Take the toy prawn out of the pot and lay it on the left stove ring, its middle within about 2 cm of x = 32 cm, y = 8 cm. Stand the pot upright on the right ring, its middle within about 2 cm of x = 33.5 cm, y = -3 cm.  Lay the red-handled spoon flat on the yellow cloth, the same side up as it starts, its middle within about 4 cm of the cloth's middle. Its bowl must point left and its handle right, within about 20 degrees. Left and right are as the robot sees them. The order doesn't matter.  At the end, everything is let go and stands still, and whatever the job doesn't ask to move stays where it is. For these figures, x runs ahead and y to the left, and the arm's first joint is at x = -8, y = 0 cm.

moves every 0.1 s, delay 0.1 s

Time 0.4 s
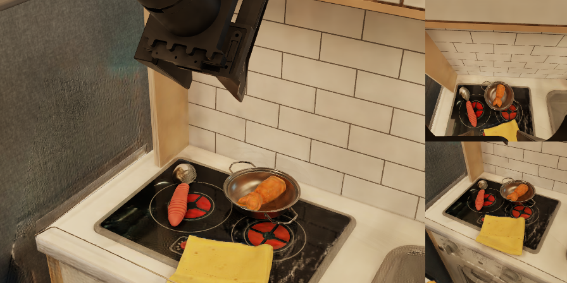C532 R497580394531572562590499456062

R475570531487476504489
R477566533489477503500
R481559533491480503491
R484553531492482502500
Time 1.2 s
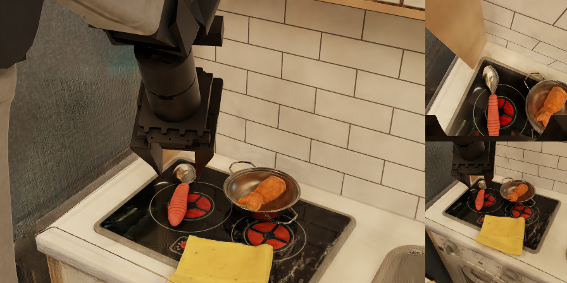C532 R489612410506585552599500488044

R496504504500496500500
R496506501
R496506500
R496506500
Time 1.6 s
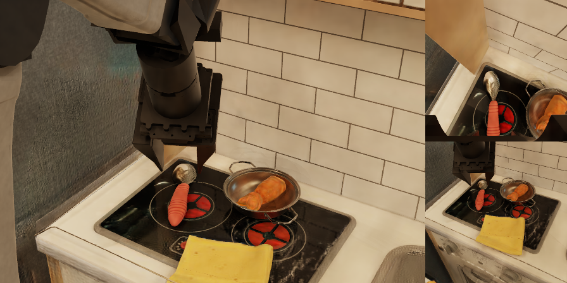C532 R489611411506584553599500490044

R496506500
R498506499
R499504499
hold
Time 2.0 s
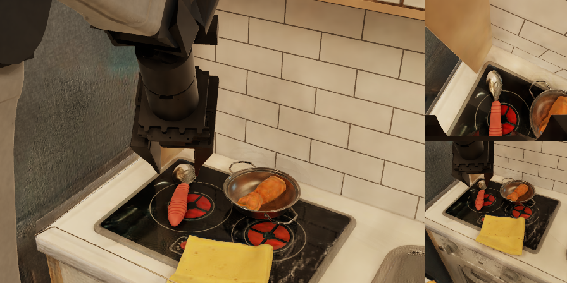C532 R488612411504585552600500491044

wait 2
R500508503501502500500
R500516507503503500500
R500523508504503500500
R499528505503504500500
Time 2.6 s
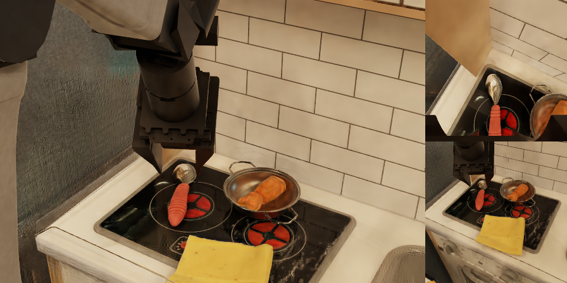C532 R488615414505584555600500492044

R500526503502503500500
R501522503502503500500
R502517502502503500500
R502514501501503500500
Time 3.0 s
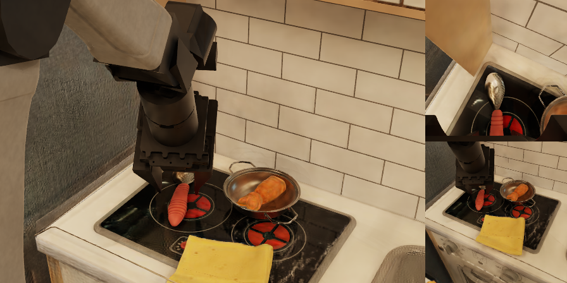C532 R488623415505583556600500491044

R501510499
R501506498
R500504496
R500505495
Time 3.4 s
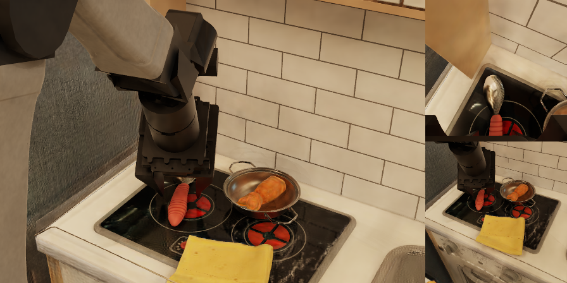C532 R488624416506582557600500491044

R500505494
R500505494
R500505494
R500502497
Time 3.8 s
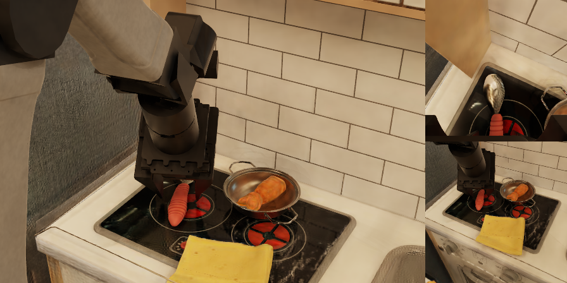C532 R488625415505582556599501490044

R501501498
hold
hold
R501499499500500499460
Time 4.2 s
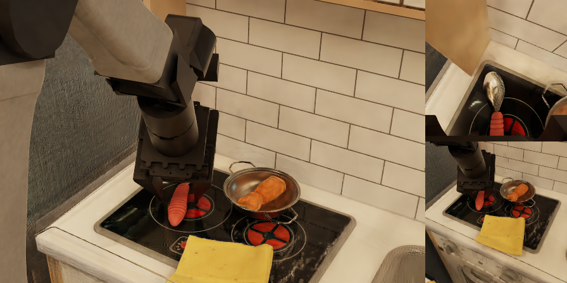C532 R488625414506583556599501489044

R500499500500500499460
R500499500501500500469
R500499500501500500483
R500486501501500500484
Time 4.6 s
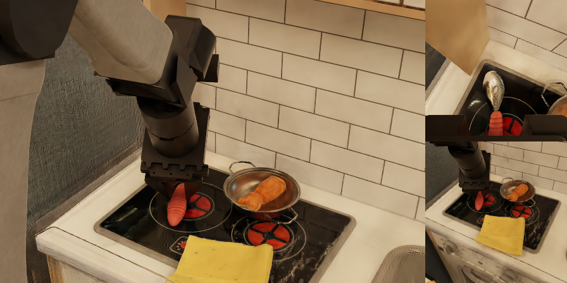C532 R488625414506583556599500489017

R500473501500500500484
R503456498
R506441497501499500490
R515449482503482499490
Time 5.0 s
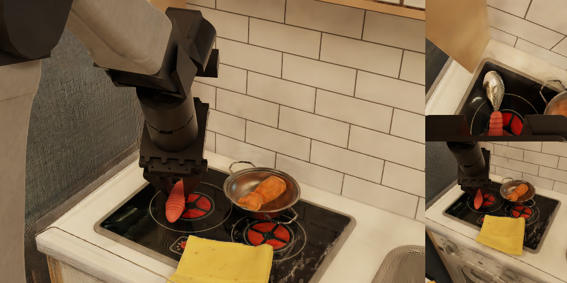C532 R488619414506584554599501489017

R520466464502465499490
R527489441499450499490
R525503429497440500490
R516506429498435501490
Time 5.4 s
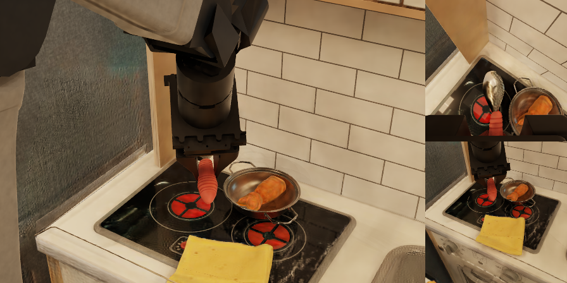C532 R500611400491583554598498519017

R510503435500434502490
R505501452502441503490
R501502463504448503490
R496510475504463504490
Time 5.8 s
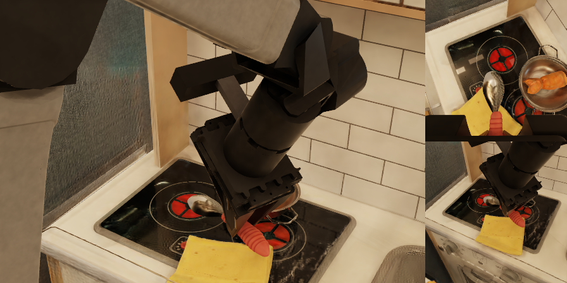C532 R506614383468585542580501560017

R493517485504476503490
R494518495504486502490
R496518500504492502490
R499515503504496501490
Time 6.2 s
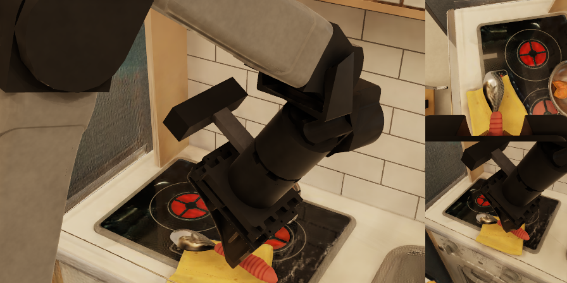C532 R504620377456584532563503578017

R502514505504498501490
R502508506504499500490
R502504505504499501490
R501501504504499501490
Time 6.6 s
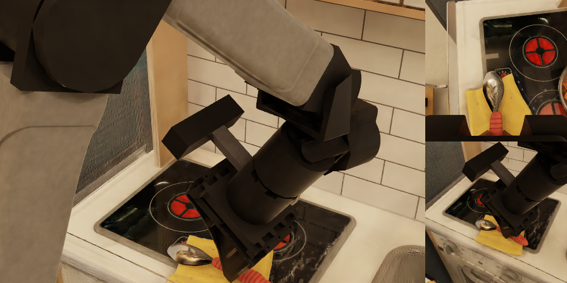C532 R504623377456584533562502579017

R501500504503499501490
R501500503503500501490
R501500503503500501490
R501500503
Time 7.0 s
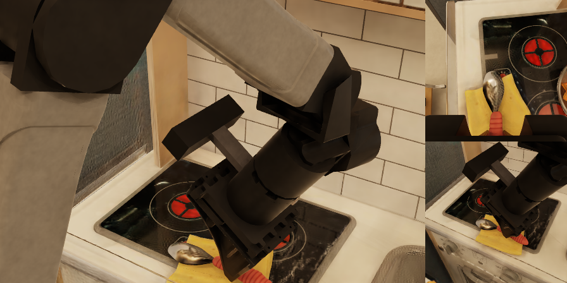C532 R504623378456583534561500579017

hold
hold
hold
hold
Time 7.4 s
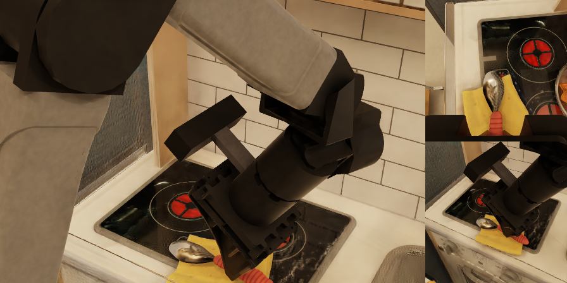C532 R504623378456582535561499579017

hold
hold
R500500500500500500518
R500500500500500500518
R500500499500500500517
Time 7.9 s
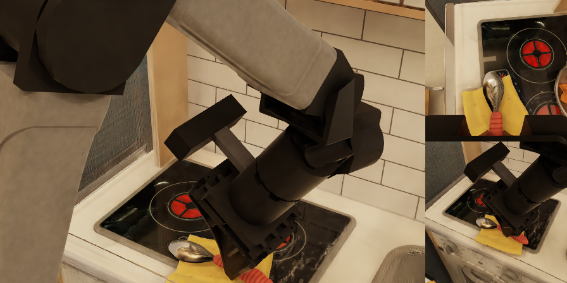C532 R504623379455582535561499579035

R500499499
R501487500
R501474501
R500463509500504498500
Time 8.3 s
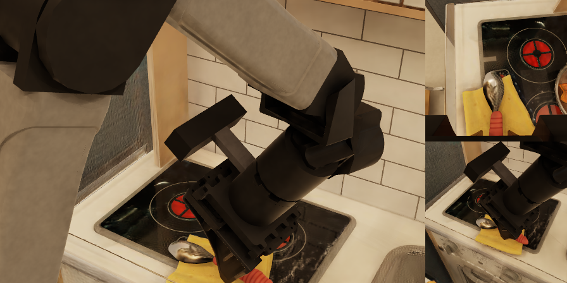C532 R504623378455582535561501579033

R501455518502508495500
R497463533505523487500
R493473546507536481500
R492486556508547476500
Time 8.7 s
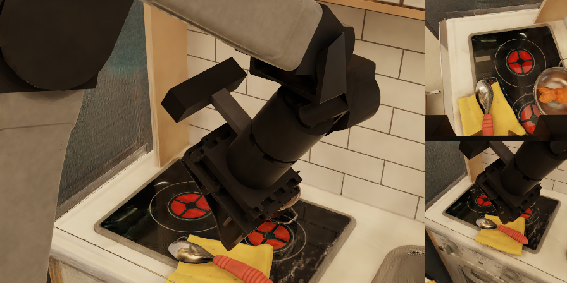C532 R502613385467584542571492570033

R501492564510555474500
R513492565513557473495
R519487561515557473495
R521486548515550477500
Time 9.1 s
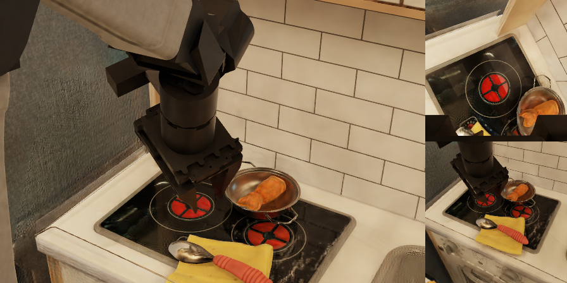C532 R496614401501587550586474543028

R519490534512542482500
R519488520509530488500
R517485513508520492500
R514485508507513494500
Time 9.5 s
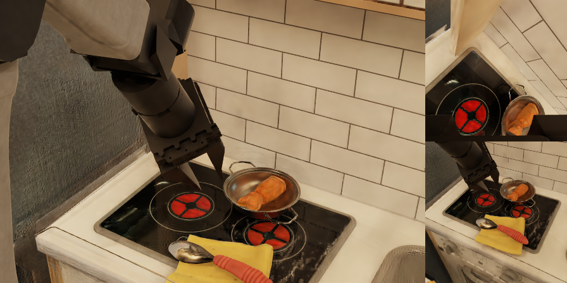C532 R499614411532581550590457511028

R509488506505508496500
R506491505504506497500
R505492505503504497500
R504492505503503498500
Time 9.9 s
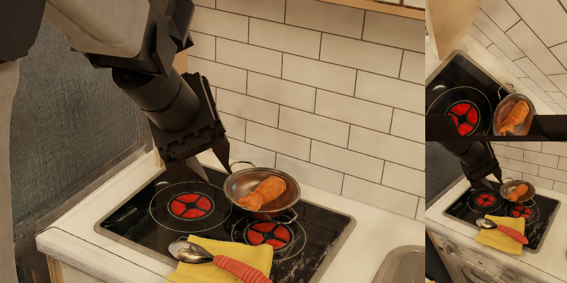C532 R501613411537579549589455505028

R503494504502502499500
R501496503
R500499501
hold
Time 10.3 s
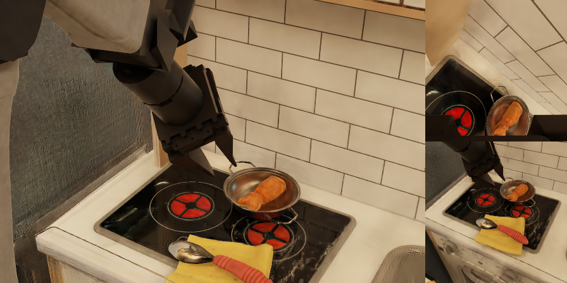C532 R502611412540577550588453502028

R499502498
R499502499
R499502499
R499502498
R499502499
R499502499
R499502499
R499502499
R499501499
R499501499
R499501499
R499501499
hold
R501511501
R502520504
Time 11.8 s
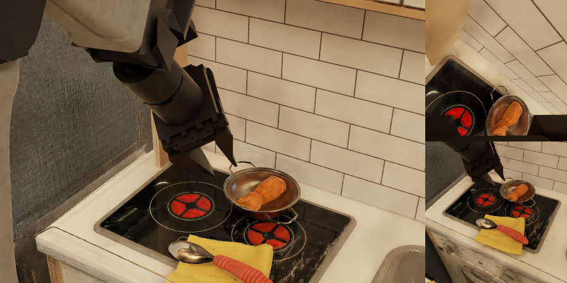C532 R502612412539577550589454502028

R503527505501499500500
R503528505
R503522503503499499500
R505516504503499498500
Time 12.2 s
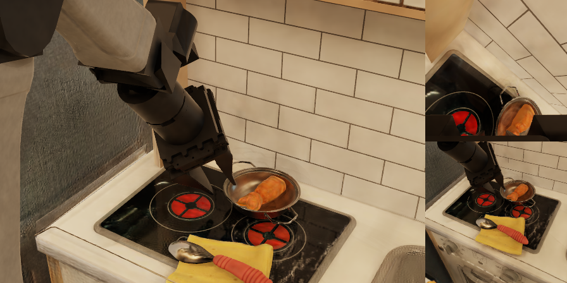C532 R502621412538579548589455504028

R505507505504499498500
R505502504504500498500
R503500502503500499500
R502501501
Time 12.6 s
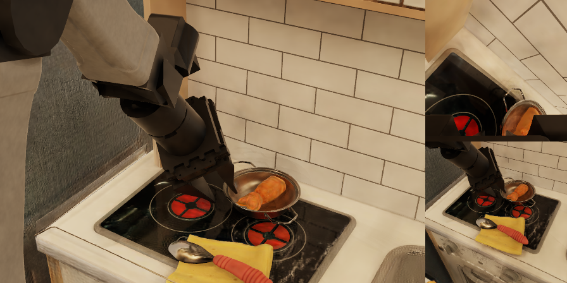C532 R502622413539578550589454503028

R502502500
R502502499
R502502499
hold
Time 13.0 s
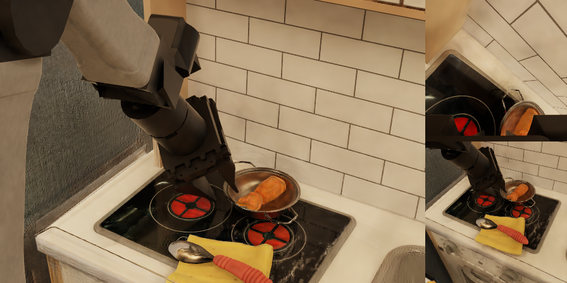C532 R503623413539577550589454502028

hold
hold
hold
hold
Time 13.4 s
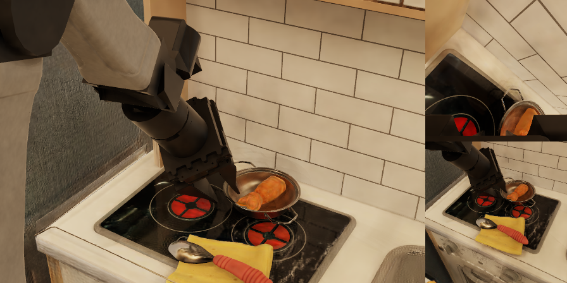C532 R503623413539577551588453502028

hold
R499500499500500500471
R499500499500500500471
R500500500500500500484
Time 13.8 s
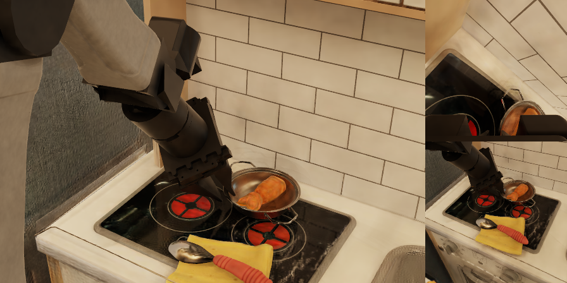C532 R503623413539577551588453502010

R500499500
R500487500
R501476501
R505473486
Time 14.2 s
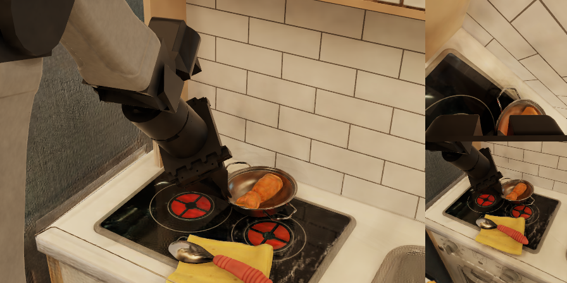C532 R503623413539577550589454503004

R508471473
R511479466
R510492463
R505505476
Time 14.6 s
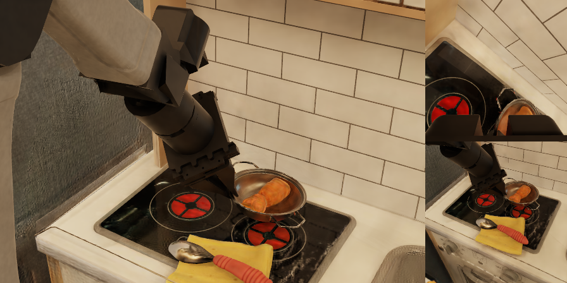C532 R506618403539578549589454501003

R502508491
R502503505504498498496
R502503508504498498496
R501503506503499499496
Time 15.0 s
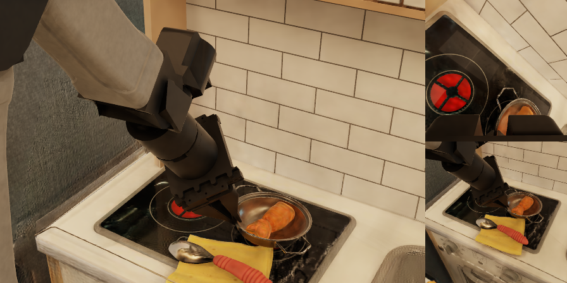C532 R506621399539578549589454503003

R500502505
R500501503
R499501501
R499501501
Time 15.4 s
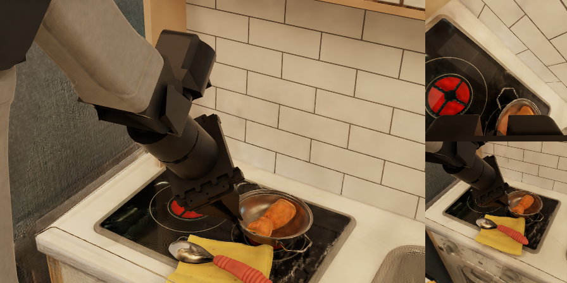C532 R506622400540577550588453502003

R499502501
hold
hold
hold
hold
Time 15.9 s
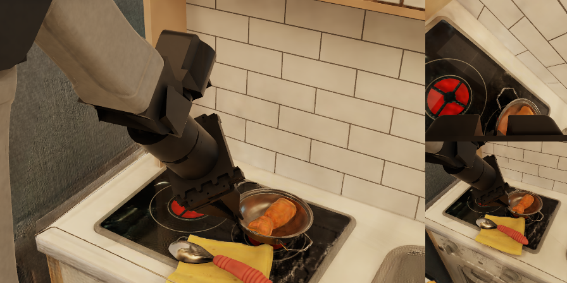C532 R506622401540576551588453502003

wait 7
R500501499499500500523
R500501499499500500523
R500500499499500500521
R500497500
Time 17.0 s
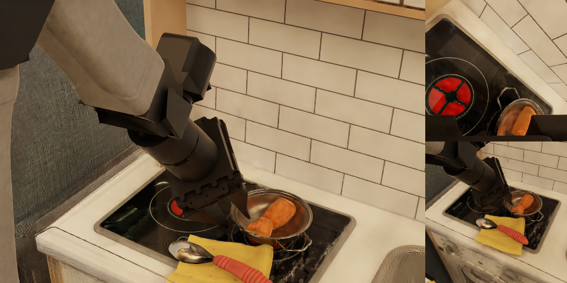C532 R506623400539577550589454503028

R499485502
R498473503
R499460504
R501446509504500498500
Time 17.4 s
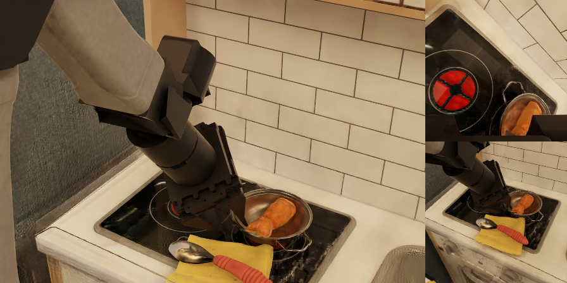C532 R505622398537580547590456505027

R507450511511510503500
R511462507516520509500
R516479501521532517508
R521488498524539523508
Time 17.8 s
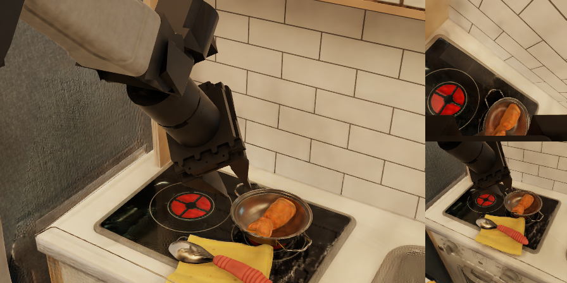C532 R507612400540577550591461488029

R522488502527541523509
R521487507528539522500
R516486512526532517500
R514486514523526513500
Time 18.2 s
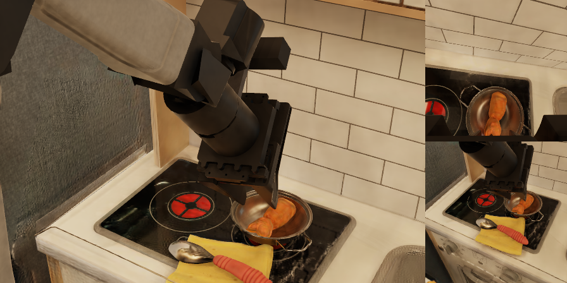C532 R514613396544576548583486447037

R509486514517517508500
R506488513512509504500
R504489511508505501500
R505489510506503499500
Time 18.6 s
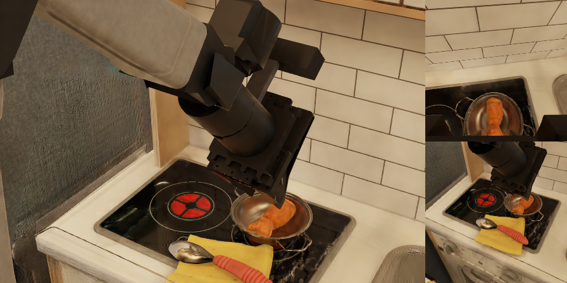C532 R515612397545574550576497435037

R506489509506502499500
R506489509505501498500
R506490508505501498500
R505491507504501498500
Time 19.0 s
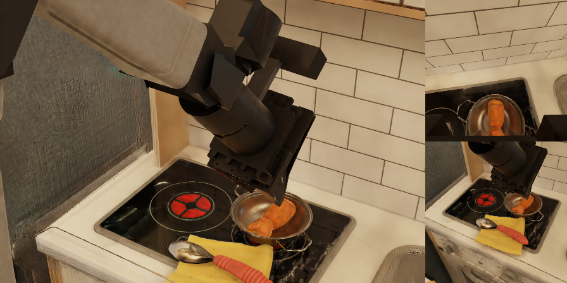C532 R515611398545573551575499434037

R504492505503501499500
R503494503
R502496502
hold
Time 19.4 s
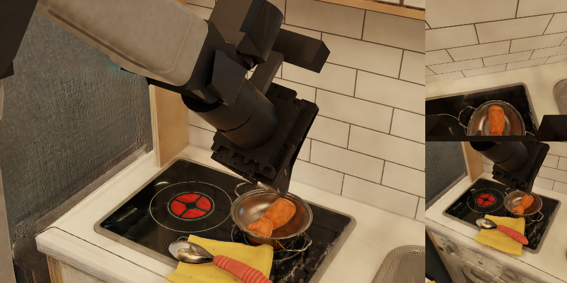C532 R516609400547571552575500433037

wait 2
R502511502
R504522504499499500500
R505530505
R503537502
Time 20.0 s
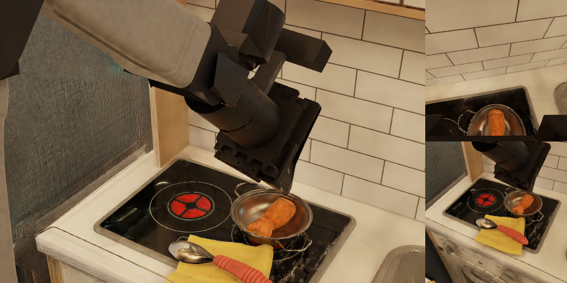C532 R518612402547570553575500433037

R500534499
R498530496
R498521496
R498515496
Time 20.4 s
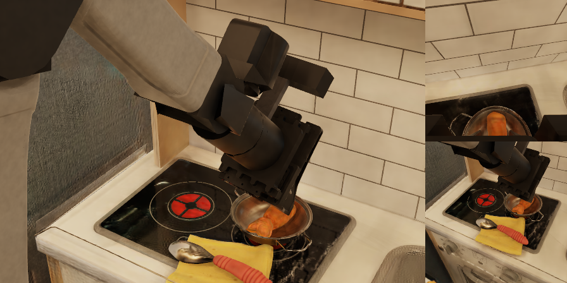C532 R518618402547571553575500433037

R498512496
R497512494
R496513493497499501500
R496514492496499501500
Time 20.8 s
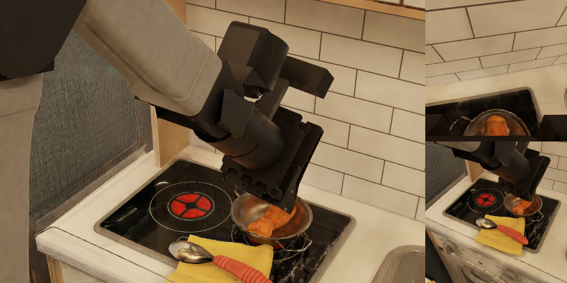C532 R519618403548569554575501433037

R496513493496499501500
R497509495497499501500
R499504497
hold
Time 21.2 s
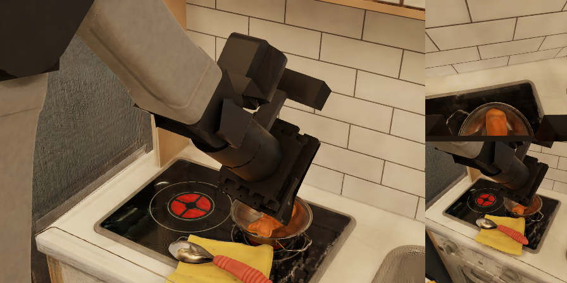C532 R518622401546571552575500434037

hold
hold
hold
R500500500500500500462
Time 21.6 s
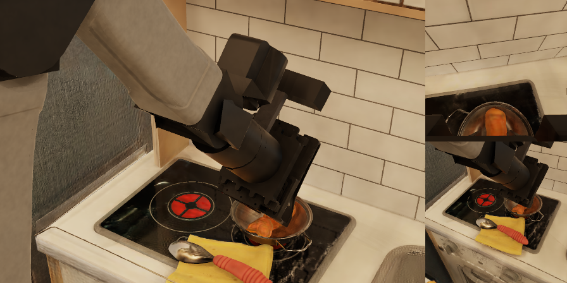C532 R518622401546572552575500434037

R500500500500500500462
R500499500500501500475
R500499500500501500477
R500488501500501500477
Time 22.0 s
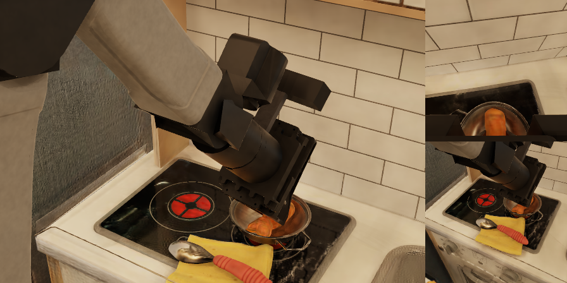C532 R518622401546572552575500434024

R500476502500500500477
R501460503
R502445504
R485448512503497499490
R466461516502494499490
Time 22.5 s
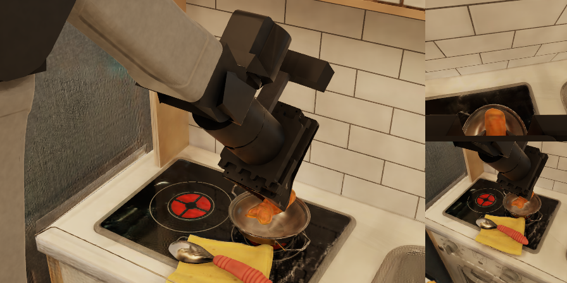C532 R519611403546571553575500434024

R446484516500491501490
R434498518498490502490
R443504514499492501490
R454505509499494500490
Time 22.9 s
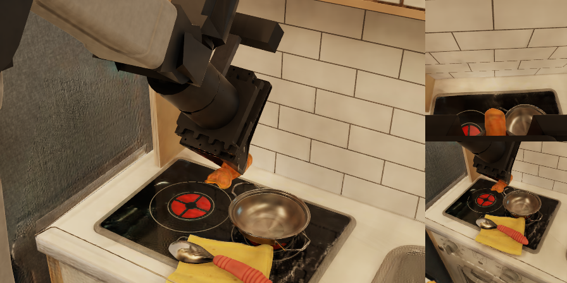C532 R499610410537572559585500447023

R472511505
R484516505
R495521504503503499490
R500525505503503499490
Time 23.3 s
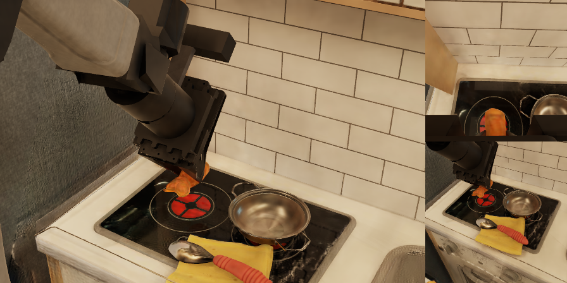C532 R491616411534573559587500450023

R501520506503503499490
R502513508504503498490
R503506510505503498490
R502505509505502498490
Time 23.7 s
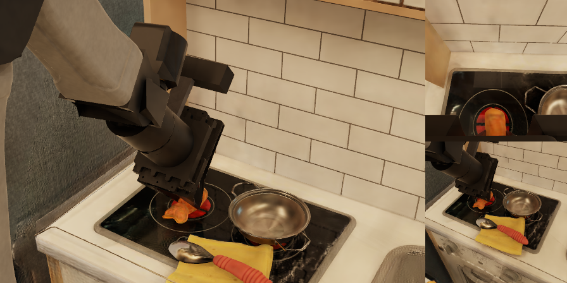C532 R492623410535574558586499449023

R501503507504502498490
R500500506503502499490
R500498505
R500499504
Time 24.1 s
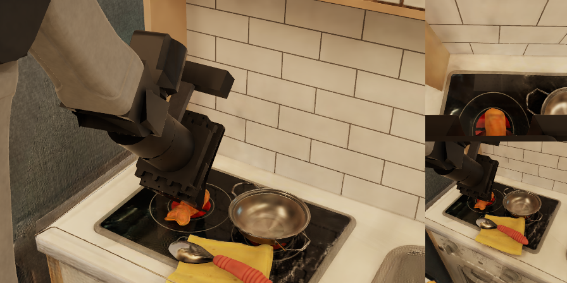C532 R492624411535572559586500449023

R500499504
R500499504
R500499503
R500499502
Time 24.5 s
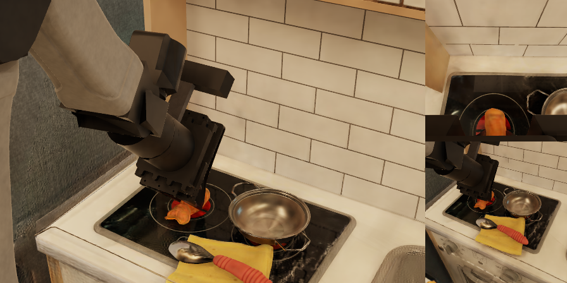C532 R492624412536572560585500448023

hold
hold
hold
R500499501500500500517
